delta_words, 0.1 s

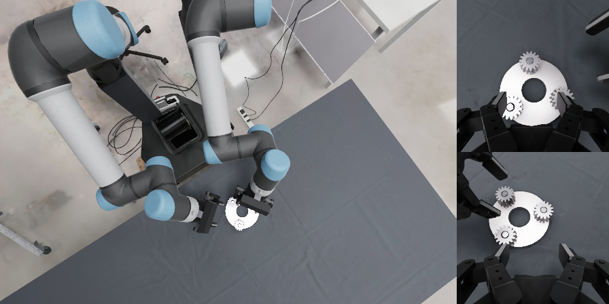R -42 825 -88, 50 85 -17, -31 -1 -95, 65. L 72 832 -62, -20 86 -47, -92 -1 38, 65. Camera 926, 0 99 17, 100 0 0

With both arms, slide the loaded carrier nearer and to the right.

R right 49 down 20 away 35 tipaway 0 open 1 L right 27 down 11 near 6 tipnear 1 cw 11 close 1
